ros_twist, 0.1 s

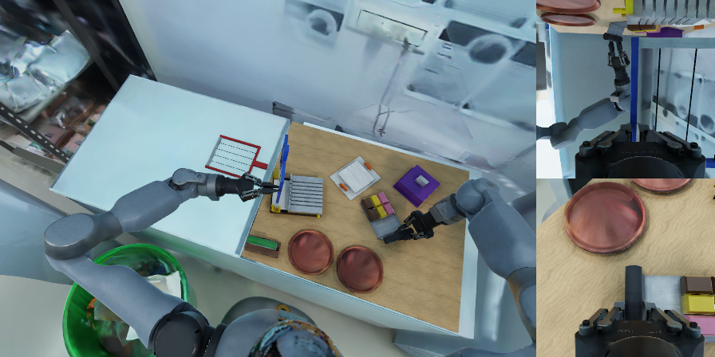R 479 -289 64, -24 30 -92, 78 63 0, 24. L 442 142 229, 22 -97 12, 97 22 0, 9. Camera 104 57 1068, 39 14 -91, 33 -95 0

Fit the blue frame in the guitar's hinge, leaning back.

right_twist: {linear: {x: 0.000, y: 0.000, z: 0.000}, angular: {x: 0.00, y: 0.00, z: 0.00}}
right_gripper: {position: 0.000}
left_twist: {linear: {x: -0.030, y: 0.005, z: -0.014}, angular: {x: -0.07, y: -0.01, z: 0.02}}
left_gripper: {position: 0.000}
